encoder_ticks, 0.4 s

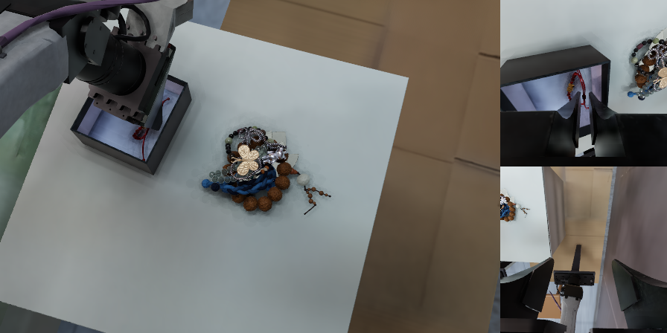R joints -10 85 110 -87 -5 -10, 272 -272 305, 47 1 -88, 2 -100 0, 87. L joints 1 108 74 -44 19 10, 355 185 42, 20 -32 -92, -23 -93 27, 11. Camera 144 -1 755, 25 7 -97, 27 -96 0
1929,3016,3296,1054,1987,1932,87,2054,3277,2888,1551,2262,2165,11

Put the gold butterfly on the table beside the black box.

1929,3016,3296,1054,1987,1932,87,2054,3267,2905,1528,2259,2161,11
